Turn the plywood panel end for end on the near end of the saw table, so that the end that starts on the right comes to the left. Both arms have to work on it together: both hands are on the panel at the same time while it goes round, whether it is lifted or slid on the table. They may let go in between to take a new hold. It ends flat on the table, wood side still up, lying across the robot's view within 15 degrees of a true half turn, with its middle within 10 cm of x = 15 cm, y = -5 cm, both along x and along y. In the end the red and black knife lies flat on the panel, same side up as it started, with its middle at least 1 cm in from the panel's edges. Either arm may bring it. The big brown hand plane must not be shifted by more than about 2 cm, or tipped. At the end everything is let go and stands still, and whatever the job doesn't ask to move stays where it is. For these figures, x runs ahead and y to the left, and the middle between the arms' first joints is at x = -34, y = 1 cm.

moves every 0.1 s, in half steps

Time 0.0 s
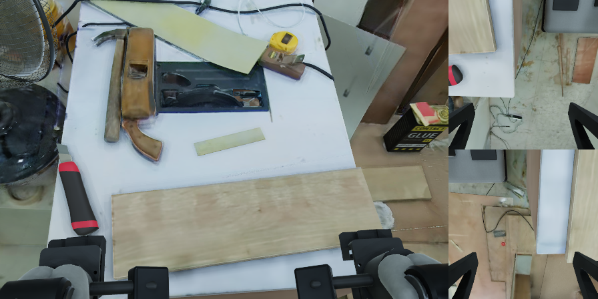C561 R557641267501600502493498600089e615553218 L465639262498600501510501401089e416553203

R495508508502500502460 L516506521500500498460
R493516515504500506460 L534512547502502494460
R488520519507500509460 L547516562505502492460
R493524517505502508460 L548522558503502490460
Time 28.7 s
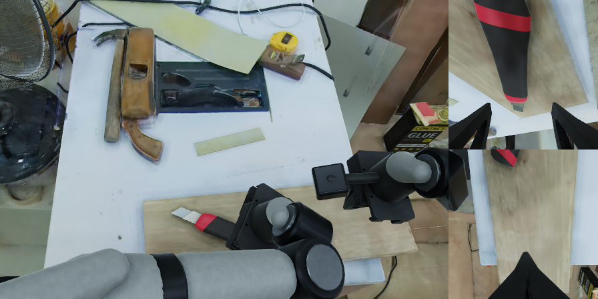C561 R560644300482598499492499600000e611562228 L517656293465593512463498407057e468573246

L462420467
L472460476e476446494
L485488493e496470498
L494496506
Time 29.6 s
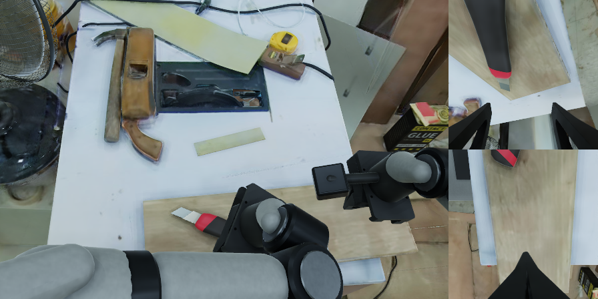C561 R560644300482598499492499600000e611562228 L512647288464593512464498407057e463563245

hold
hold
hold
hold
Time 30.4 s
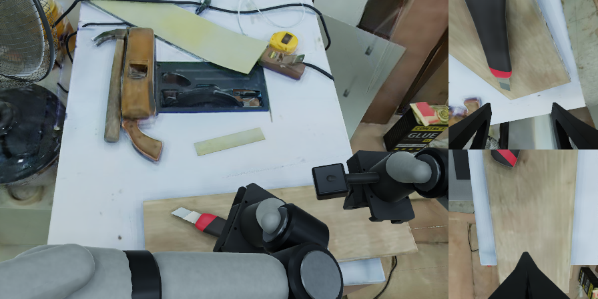C561 R560644300482598499492499600000e611562228 L512647288464592512464498407057e463563245

hold
hold
hold
hold
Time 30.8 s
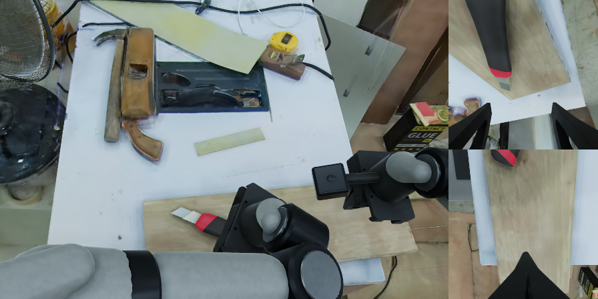C561 R560644300482598499492499600000e611562228 L512647288464592512464498407057e463563245

done
